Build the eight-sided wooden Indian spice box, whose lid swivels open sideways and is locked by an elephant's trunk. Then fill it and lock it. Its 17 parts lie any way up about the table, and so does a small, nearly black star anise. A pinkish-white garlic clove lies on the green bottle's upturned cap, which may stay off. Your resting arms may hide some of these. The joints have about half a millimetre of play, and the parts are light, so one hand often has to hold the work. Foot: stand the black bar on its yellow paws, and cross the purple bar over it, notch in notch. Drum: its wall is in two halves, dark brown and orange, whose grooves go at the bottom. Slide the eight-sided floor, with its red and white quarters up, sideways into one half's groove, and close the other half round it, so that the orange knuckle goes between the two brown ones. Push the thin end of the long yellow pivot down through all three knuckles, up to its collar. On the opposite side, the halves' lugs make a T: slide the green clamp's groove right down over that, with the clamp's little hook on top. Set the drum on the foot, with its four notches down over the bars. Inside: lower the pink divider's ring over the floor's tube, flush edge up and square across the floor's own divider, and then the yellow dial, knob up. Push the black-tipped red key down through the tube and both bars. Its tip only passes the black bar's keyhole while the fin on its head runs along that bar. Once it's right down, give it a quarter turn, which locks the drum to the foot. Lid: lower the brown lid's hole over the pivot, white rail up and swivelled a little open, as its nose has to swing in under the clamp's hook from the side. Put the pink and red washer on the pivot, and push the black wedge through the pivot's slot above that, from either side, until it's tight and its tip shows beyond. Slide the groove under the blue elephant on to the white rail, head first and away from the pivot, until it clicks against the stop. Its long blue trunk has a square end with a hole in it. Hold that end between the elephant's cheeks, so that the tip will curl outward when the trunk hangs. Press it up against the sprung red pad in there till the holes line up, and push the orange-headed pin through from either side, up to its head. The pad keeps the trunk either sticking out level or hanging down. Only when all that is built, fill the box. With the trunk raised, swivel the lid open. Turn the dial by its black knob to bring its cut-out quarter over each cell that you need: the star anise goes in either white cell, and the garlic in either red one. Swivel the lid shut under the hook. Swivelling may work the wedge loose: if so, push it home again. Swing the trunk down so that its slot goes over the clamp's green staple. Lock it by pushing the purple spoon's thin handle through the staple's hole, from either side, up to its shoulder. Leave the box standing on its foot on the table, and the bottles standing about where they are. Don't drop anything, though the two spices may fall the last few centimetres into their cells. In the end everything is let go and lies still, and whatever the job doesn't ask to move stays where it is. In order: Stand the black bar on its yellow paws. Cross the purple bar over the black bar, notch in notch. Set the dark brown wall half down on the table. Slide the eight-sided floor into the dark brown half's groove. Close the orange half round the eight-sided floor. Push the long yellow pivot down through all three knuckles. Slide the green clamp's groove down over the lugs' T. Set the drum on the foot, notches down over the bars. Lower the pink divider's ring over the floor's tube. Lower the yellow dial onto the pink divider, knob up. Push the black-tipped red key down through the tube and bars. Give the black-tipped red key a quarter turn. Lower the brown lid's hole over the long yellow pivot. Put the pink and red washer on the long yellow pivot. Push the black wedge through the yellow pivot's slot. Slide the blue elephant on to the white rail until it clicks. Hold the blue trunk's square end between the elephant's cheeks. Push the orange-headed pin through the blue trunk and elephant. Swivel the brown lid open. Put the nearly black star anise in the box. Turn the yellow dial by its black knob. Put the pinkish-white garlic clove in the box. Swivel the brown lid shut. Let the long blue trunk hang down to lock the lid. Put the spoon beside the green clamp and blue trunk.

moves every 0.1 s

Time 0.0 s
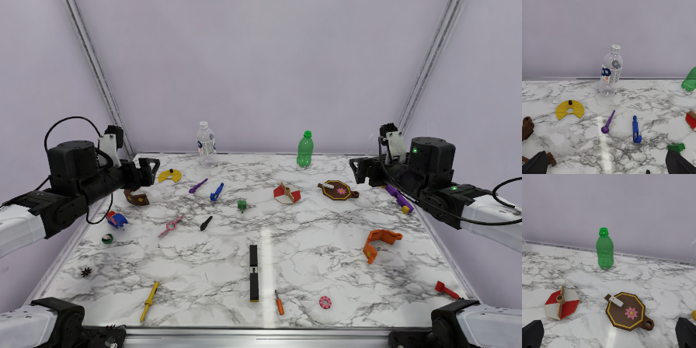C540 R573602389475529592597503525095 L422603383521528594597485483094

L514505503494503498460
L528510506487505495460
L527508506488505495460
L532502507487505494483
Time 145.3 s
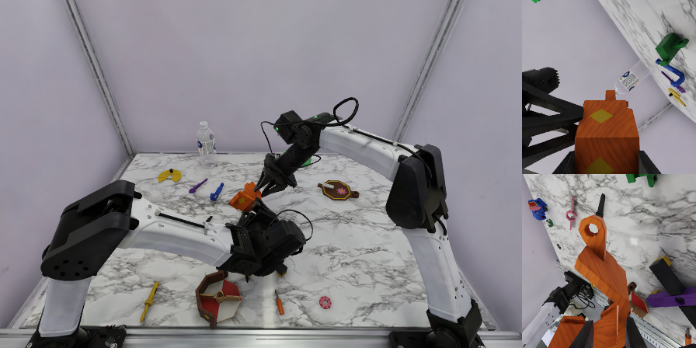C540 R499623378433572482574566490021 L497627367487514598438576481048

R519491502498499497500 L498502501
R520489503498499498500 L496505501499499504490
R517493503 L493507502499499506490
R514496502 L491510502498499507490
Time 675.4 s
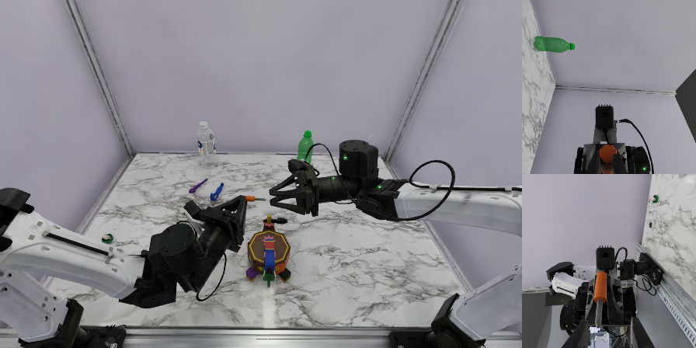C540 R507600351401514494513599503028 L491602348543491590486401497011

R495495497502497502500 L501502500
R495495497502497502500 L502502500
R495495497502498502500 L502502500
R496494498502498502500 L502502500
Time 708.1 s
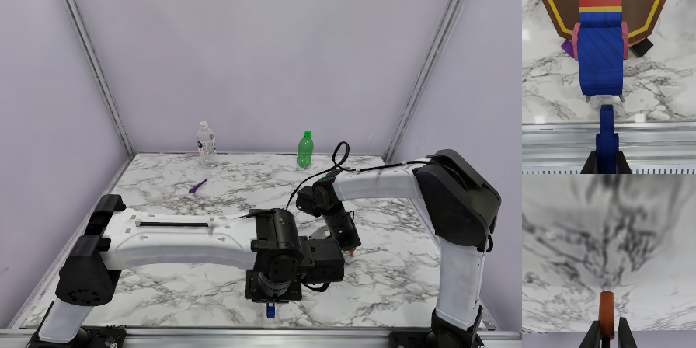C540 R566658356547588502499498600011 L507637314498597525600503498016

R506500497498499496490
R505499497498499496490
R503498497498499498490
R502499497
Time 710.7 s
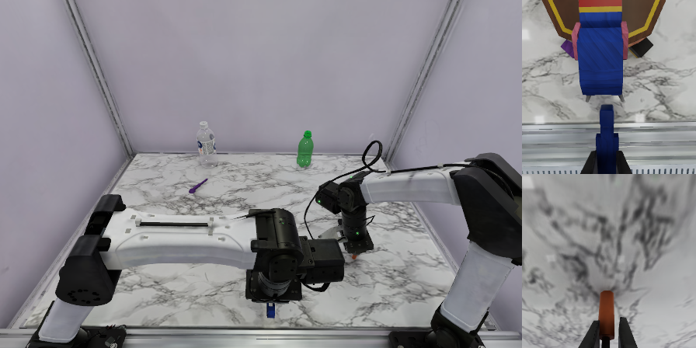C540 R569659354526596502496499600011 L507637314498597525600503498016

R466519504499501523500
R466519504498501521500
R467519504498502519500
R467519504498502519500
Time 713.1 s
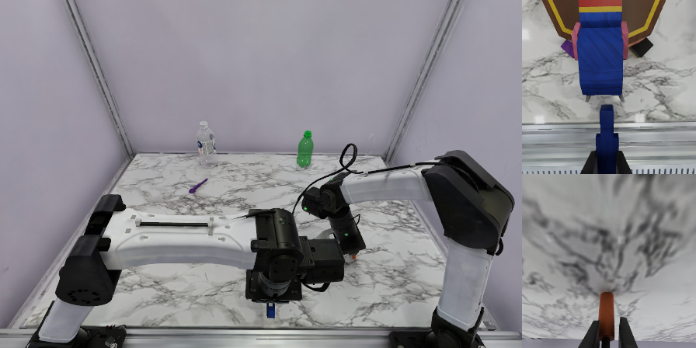C540 R568660354544590501495501600012 L507637314498597525600503498016

R493501501501504494500
R491501501502504497500
R490503501501504501500
R488503501501503503500
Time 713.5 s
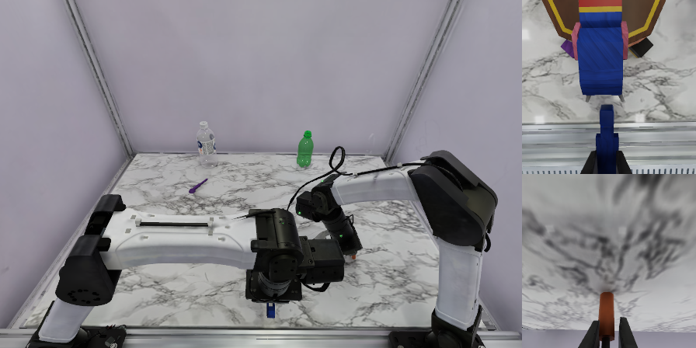C540 R567660354549587501496501600012 L507637314498597525600503498016

R487505501501503506500
R485506501501503508500
R483508502501503511500
R483509502501503513500
R481511502501503517500
R479513502501504521500
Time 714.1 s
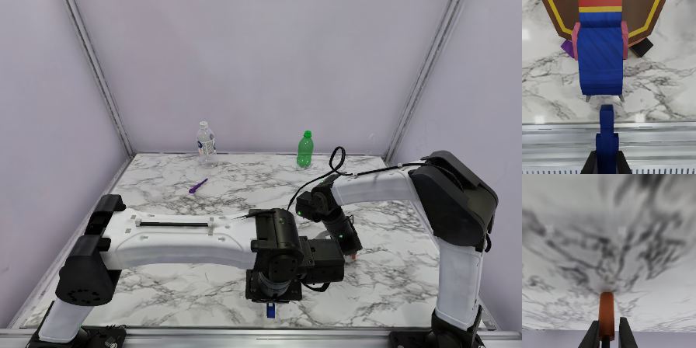C540 R567660354548588502495500600012 L507637314498597525600503498016

R478514501501503524500
R476516501500503525500
R475517501499503526500
R473518501498502527500
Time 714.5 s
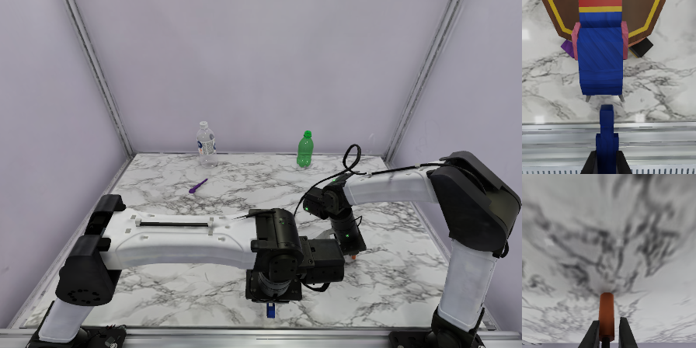C540 R568660354539592503496499600012 L507637314498597525600503498016

R473518501498502524500
R473518501498502520500
R474518501498502517500
R476517501498502515500
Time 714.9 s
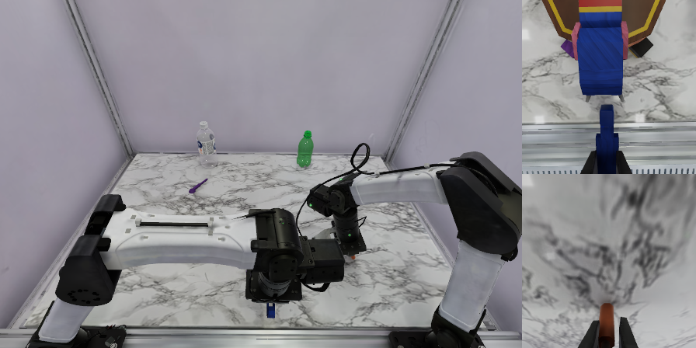C540 R565661353529596502497499600012 L507637314498597525600503498016

R481514501498502512500
R484513501499502510500
R488510502499501508500
R492507502500501505500
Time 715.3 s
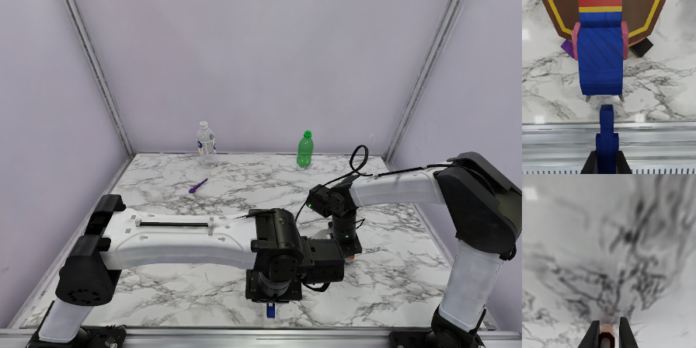C540 R562663354522597501497500600012 L507637314498597525600503498016

R494504502500501504500
R496502502
R498501501
hold
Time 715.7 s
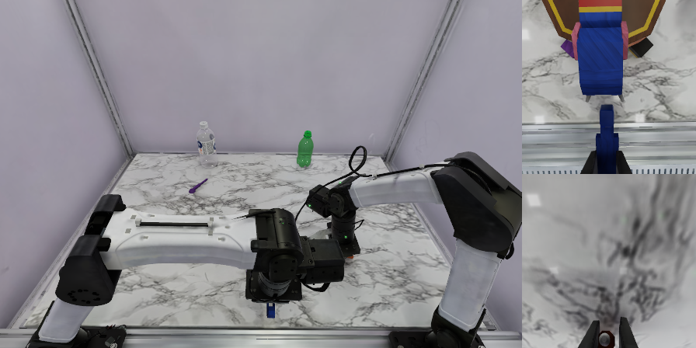C540 R560665354519598500498500600012 L507637314498597525600503498016

R500498501
R502497501
R503497500
R503497500
R503497500
R503497500
R503498500
R502498499
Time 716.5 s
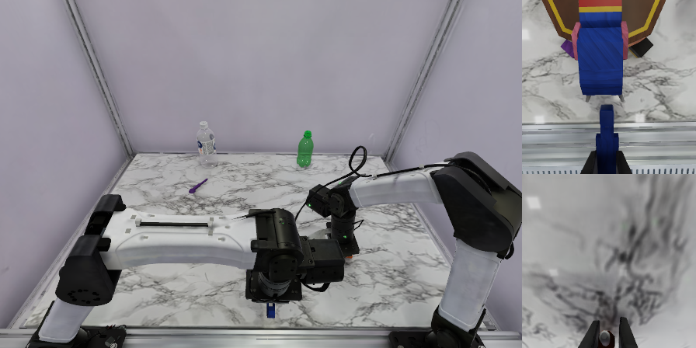C540 R560665354518598500498500600012 L507637314498597525600503498016

R502498500500500499516
R502498500500500499516
R502498500500500499511
R501498500
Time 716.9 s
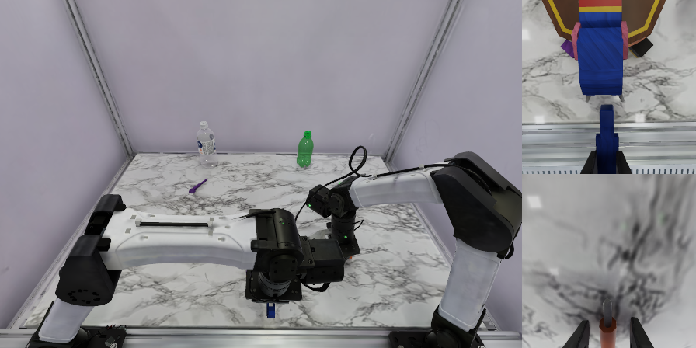C540 R560665354518598500498501600027 L507637314498597525600503498016

R501498501
R500498501
R499493501
R497487501
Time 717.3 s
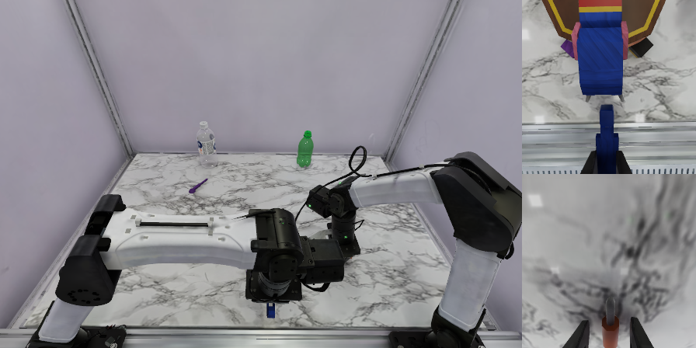C540 R561665353520598499498502600027 L507637314498597525600503498016

R500478499500500503500
R502469498500500507500
R510460490499500515500
R517457481496500522500
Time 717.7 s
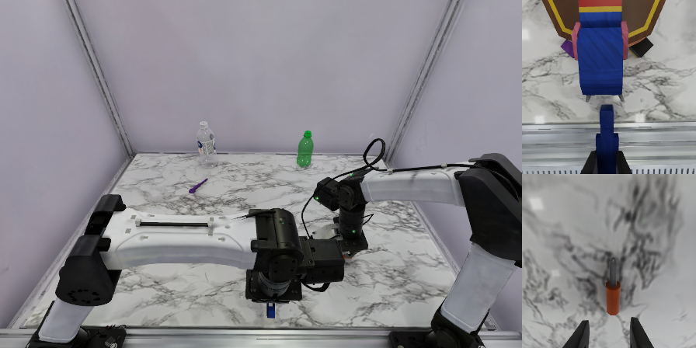C540 R564656353514599500500500600027 L507637314498597525600503498016

R519463471495499527500
R519473461493496528500
R508487464492494529500
R500495472492492530500
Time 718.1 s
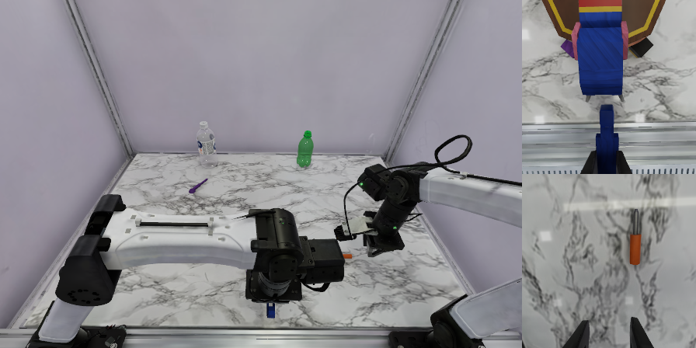C540 R573646345489599499502501600027 L507637314498597525600503498016

R493499482495492532500
R489500487497492533500
R486503500500493534500
R482506513503494536500
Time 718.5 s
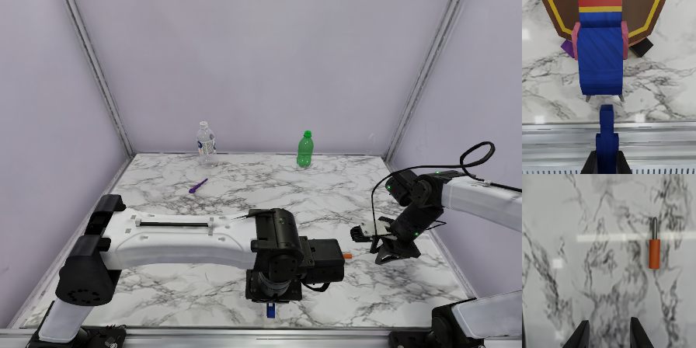C540 R575647342465593494501507600027 L507637314498597525600503498016

R483512524504495534500
R484515526505495531500
R485512525506496527500
R486507521507497522500
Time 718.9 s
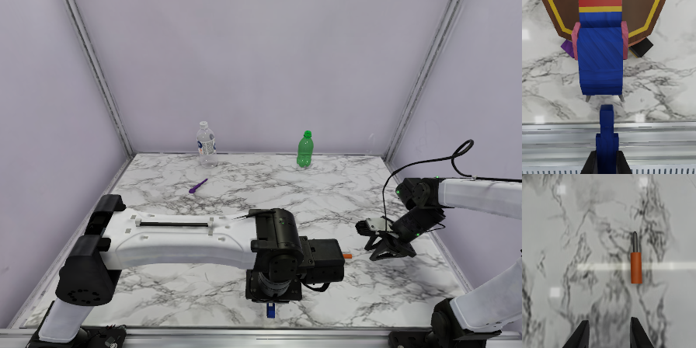C540 R575652348445583493499507600027 L507637314498597525600503498016

R486505517507498519500
R486505514506498516500
R487506511505499514500
R488506510504500513500
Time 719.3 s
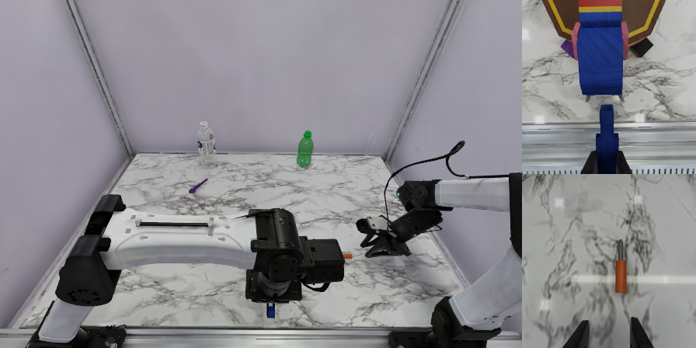C540 R574654351438578496497503600027 L507637314498597525600503498016

R489506509504500513500
R490505509503501513500
R490505508503501512500
R490503506503500511500
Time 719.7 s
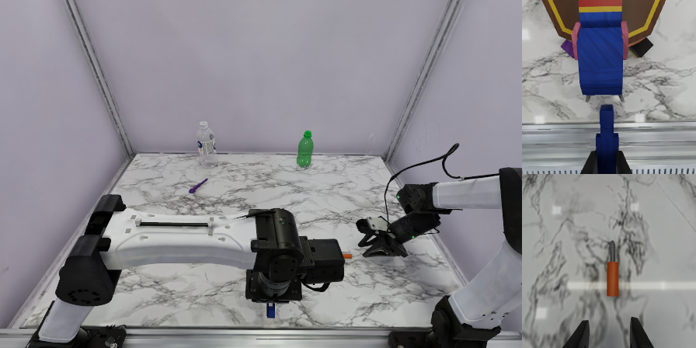C540 R573657353434575498498502600027 L507637314498597525600503498016

R490501504503500509500
R491499503502500508500
R491498502501500508500
R492498501501500508500
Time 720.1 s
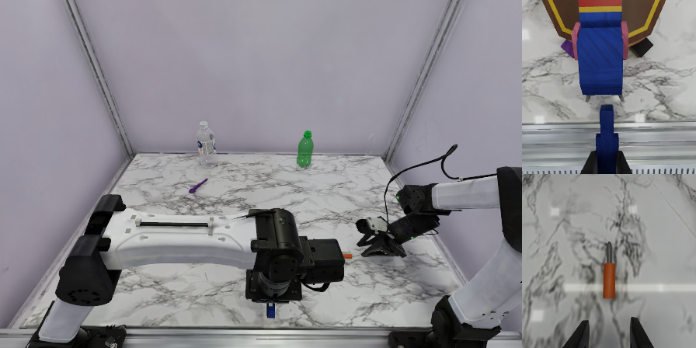C540 R573657354433574499498500600027 L507637314498597525600503498016

R492498501501500508500
R493498500501500506500
R495498501500500505500
R496498501500500503500
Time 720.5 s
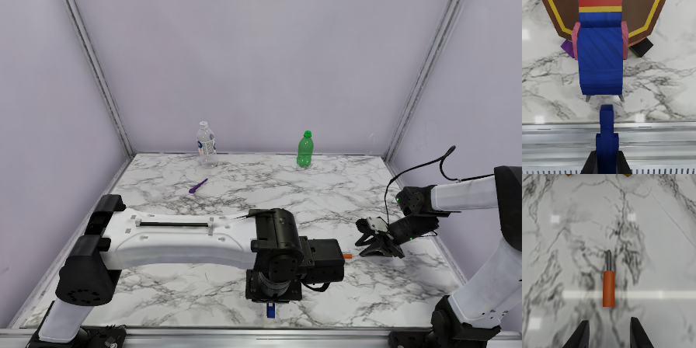C540 R571657354429570499498500600027 L507637314498597525600503498016

R498499501
hold
hold
hold
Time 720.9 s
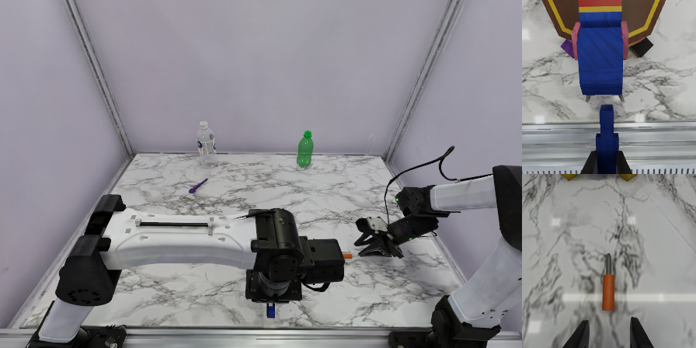C540 R571657354428569499498500600027 L507637314498597525600503498016

hold
R494505500499500499500
R489509500498499498500
R486512500497499498500
R488512498496500498500
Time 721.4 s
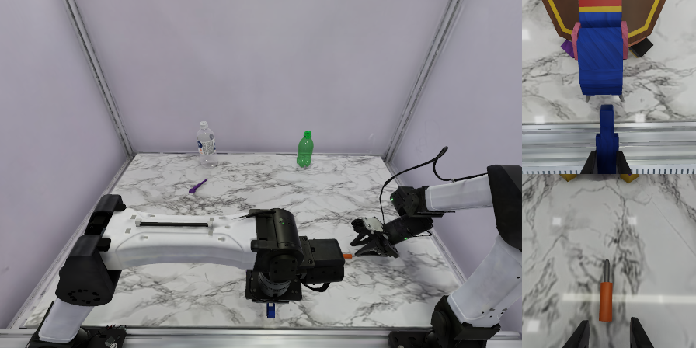C540 R568658354428569497496500600027 L507637314498597525600503498016

R491512498496502498500
R493511499497502498500
R493510499498502498500
R493511499
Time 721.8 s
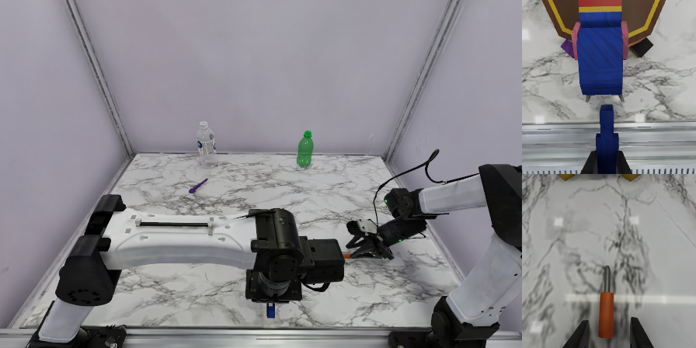C540 R565660354428569497497502600027 L507637314498597525600503498016

R494510499
R494511499
R495509499
R497507499
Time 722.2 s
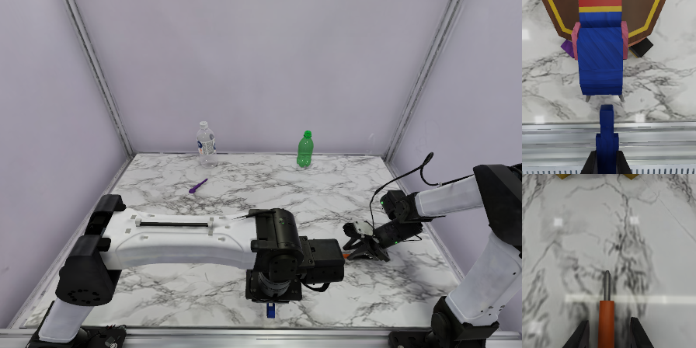C540 R564662354428569497497502600027 L507637314498597525600503498016

R499505499
R500504499
R500504498
R500504498
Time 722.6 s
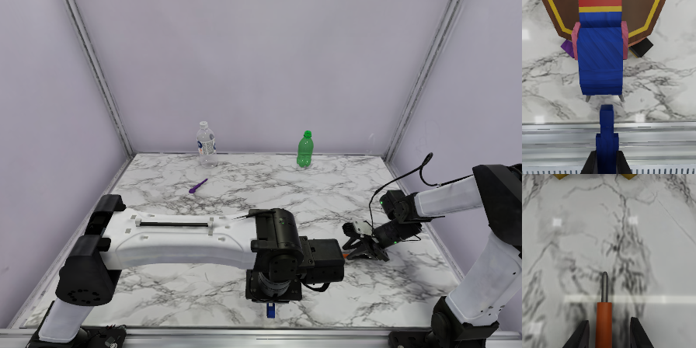C540 R563662354428569497498502600027 L507637314498597525600503498016

R500504498
R501503498
R501503499
R502502500
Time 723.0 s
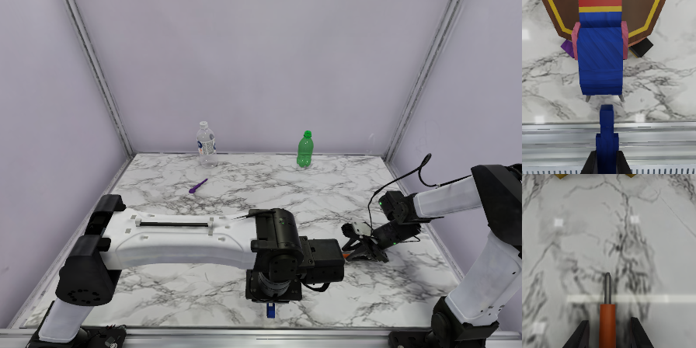C540 R563663354429570497498503600027 L507637314498597525600503498016

hold
hold
hold
R500500500500500500479
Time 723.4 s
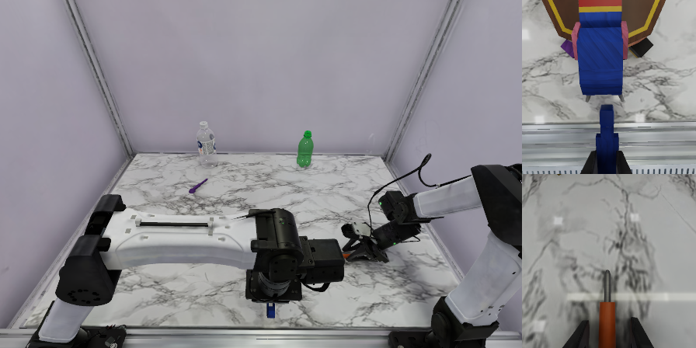C540 R564663354429571497499503600023 L507637314498597525600503498016

R500499500500500500479
R500499500500500500488
hold
hold
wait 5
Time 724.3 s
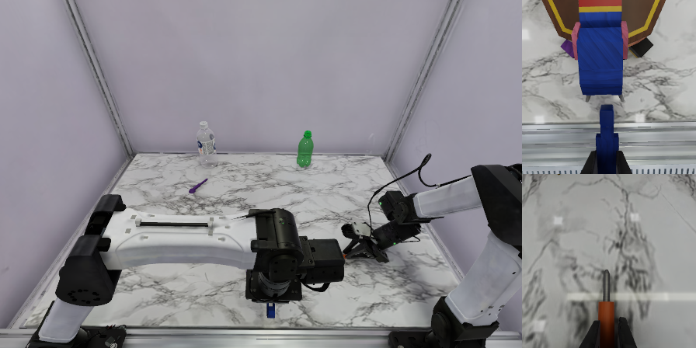C540 R564663354429571497499503600011 L507637314498597525600503498016

R496486498498499501490
R493473497496499502490
R483467492488499504490
R474464493484500506490
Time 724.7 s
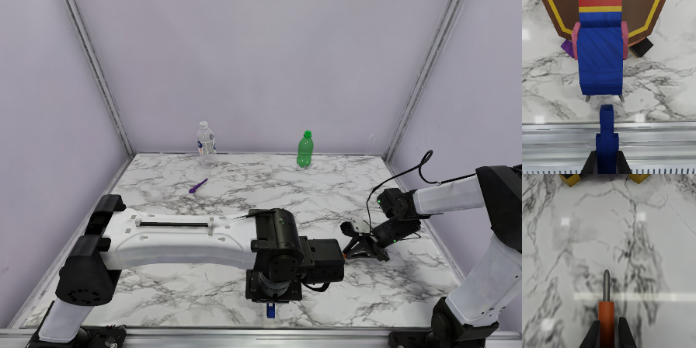C540 R561659352430571491497509600011 L507637314498597525600503498016

R468468489478500508490
R465471484474501509490
R465473482471502509490
R466472482470503508490
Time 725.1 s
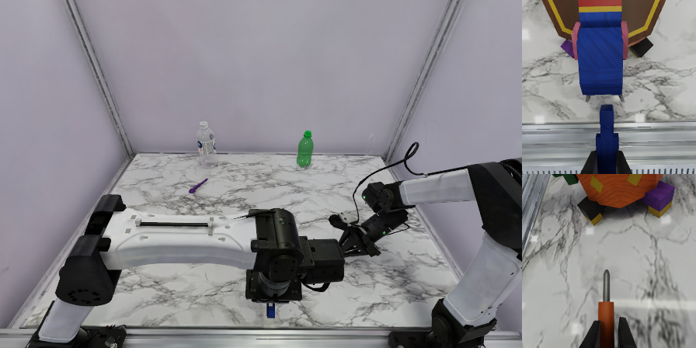C540 R552653348428565475494530595011 L507637314498597525600503498016

R466470483470503507490
R466469484470503506490
R467469484470503505490
R468469483470503503490
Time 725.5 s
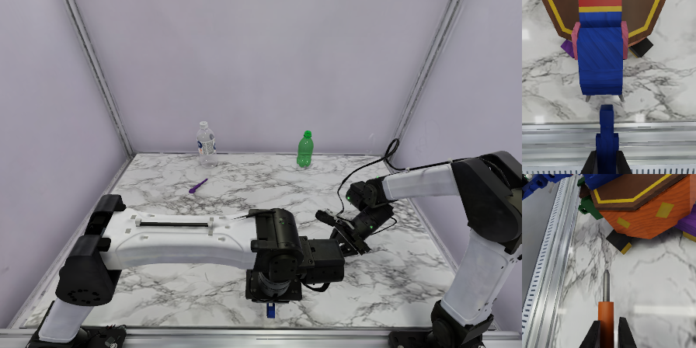C540 R543648342427556460494553585011 L507637314498597525600503498016

R469469483469503502490
R469468483469503501490
R469469483469503500490
R471469483470503499490
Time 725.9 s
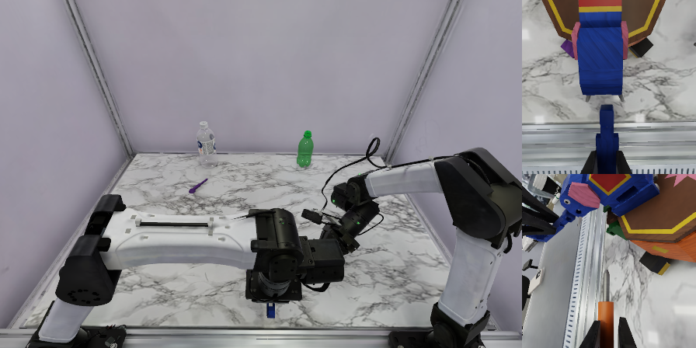C540 R535642336429546446495573568011 L507637314498597525600503498016

R478474489477503500490
R480475492479504499490
R482477493480504499490
R481478493481503499490
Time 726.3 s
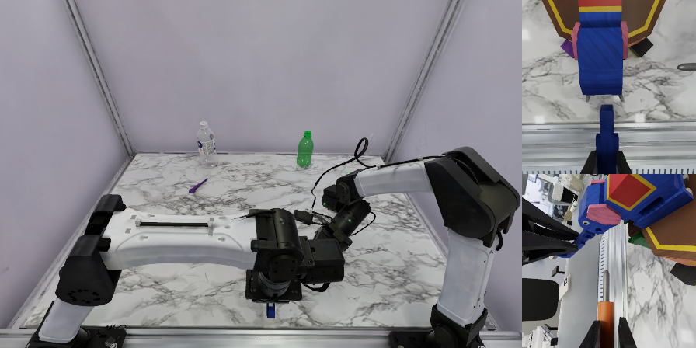C540 R530638332431539439499584554011 L507637314498597525600503498016

R484481495485502501490
R486487497487502501490
R488492499489503501490
R488495500490503501490
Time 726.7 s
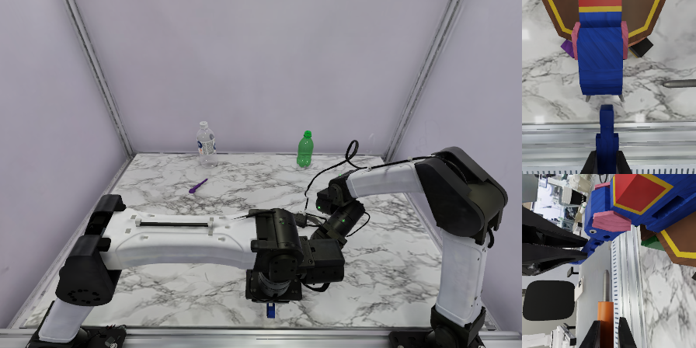C540 R527637330432534435502589545011 L507637314498597525600503498016

R489495500491502502490
R488496503494503503490
R487496505496503504490
R486495505498503504490
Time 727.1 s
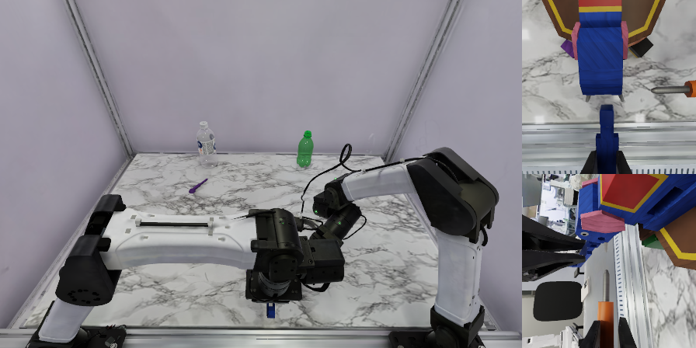C540 R526639329433532433504592540011 L507637314498597525600503498016

R488495506499502505490
R490494506499502505490
R492494507499502505490
R492493507499503505490
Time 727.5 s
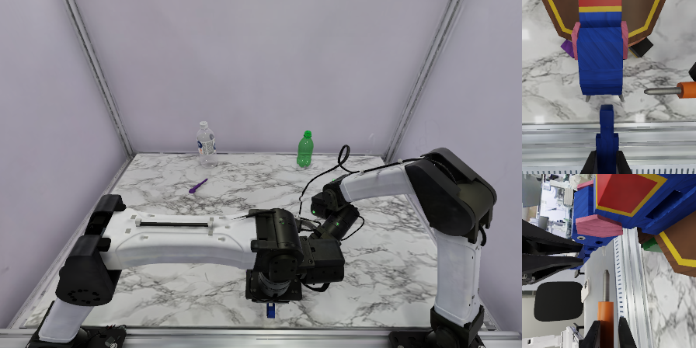C540 R525639329433532433505592539011 L507637314498597525600503498016

R492492507500503505490
R492492507500502505490
R494493506500502505490
R495494504500501504490
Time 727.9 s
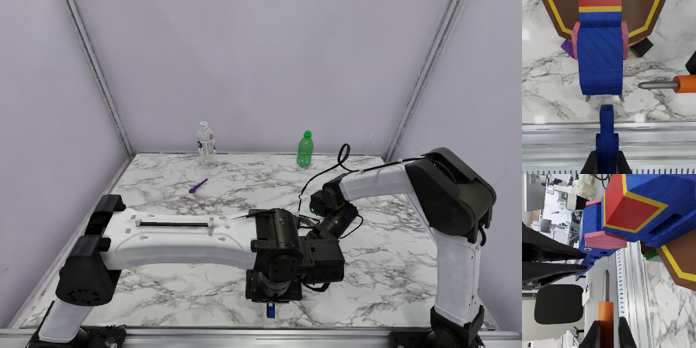C540 R523638330431530434502592539011 L507637314498597525600503498016

R498497501
hold
hold
hold
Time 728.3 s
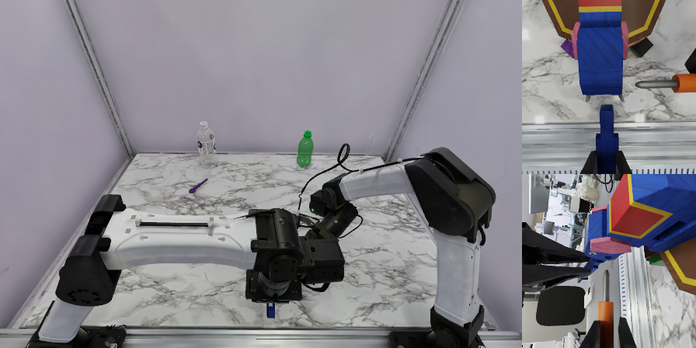C540 R523637330430528434501592538010 L507637314498597525600503498016

hold
hold
L499501501
L499502502499499500490
L499502503499499499490
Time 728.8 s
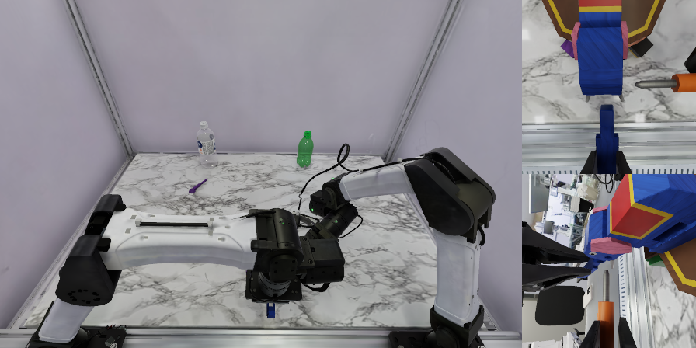C540 R523637330430528434501592539010 L507637314498597525600503498016

L499503503
L499503504
L498502505500500498490
L498501505
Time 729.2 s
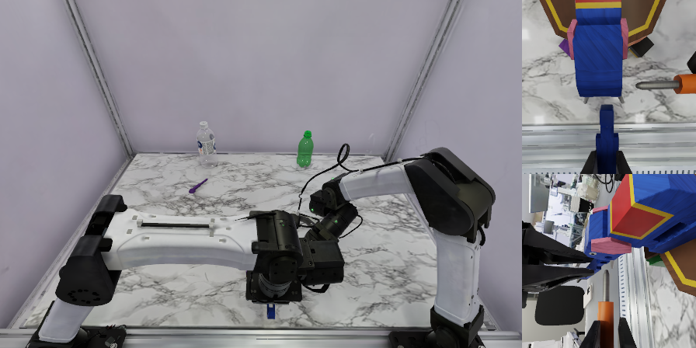C540 R523637330430528434501592539010 L507639314497597525600503498016

L498500505
L500494505
L500492505500499497490
L499492505
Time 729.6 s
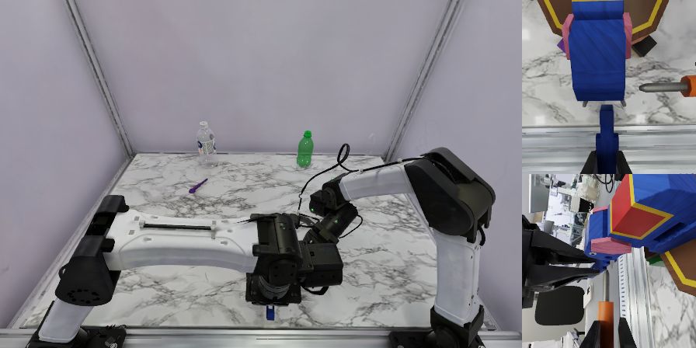C540 R523637330430528434501592539010 L507640314498597525600503498016

L499493505
L499495504
L499498503
hold
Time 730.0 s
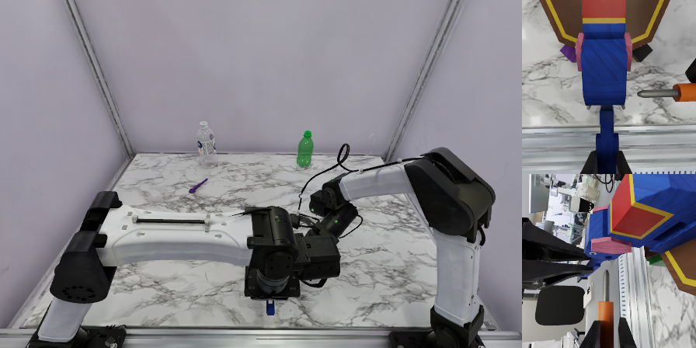C540 R523637330430528434501592539010 L507637316500597525600501499016

L499502499
L500502499
L500502499
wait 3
L500501501
L500501503
L500501504
L500501505
L500501505
L500501505
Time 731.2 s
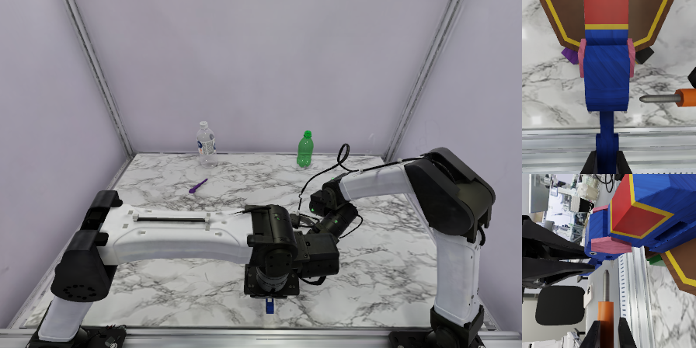C540 R523637330430528434501592538010 L506637317499597525600501499016

L501501505
L501501505
L501501504
L501501503
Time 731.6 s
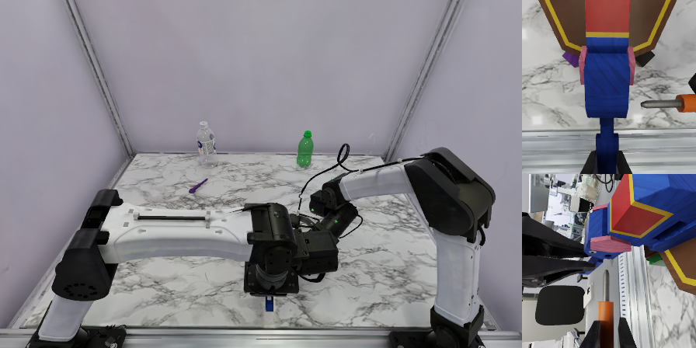C540 R523637330430528434501592539010 L506637317499597524600501499016

L501501502
L501501502
L501501502
L501501502
L501501502
hold
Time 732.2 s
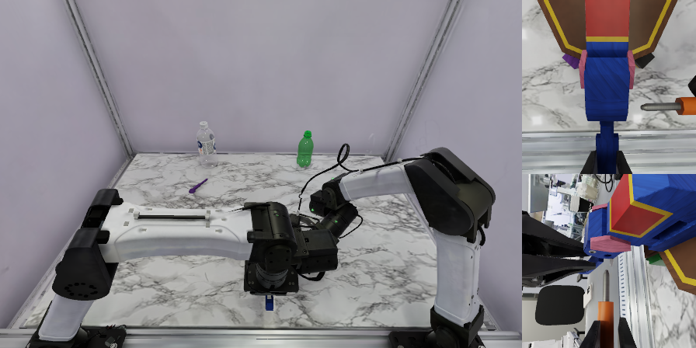C540 R523637330430528434501592539010 L506637318499597524600501499016

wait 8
L501501502501501500490
L500501504501502500490
L500501506
L499501508
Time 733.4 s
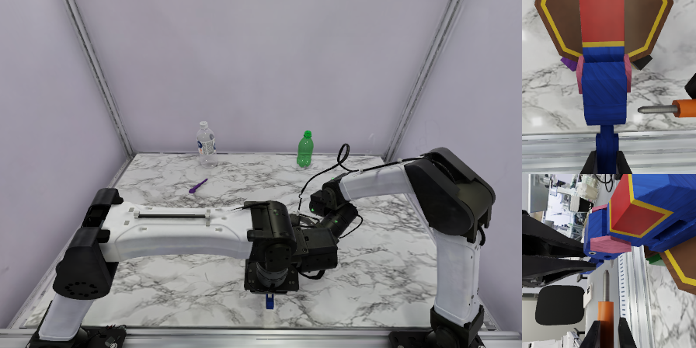C540 R523637330430528434501592539010 L506637319500597525600501498016

L499501507
L499501504
L499501501
L499501500
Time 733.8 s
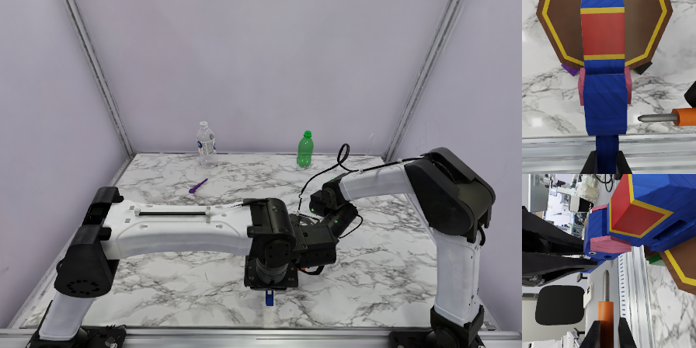C540 R523637330430528434501592539010 L506637320500597525600501497016

hold
hold
hold
L498501500
L498501500
L498501500
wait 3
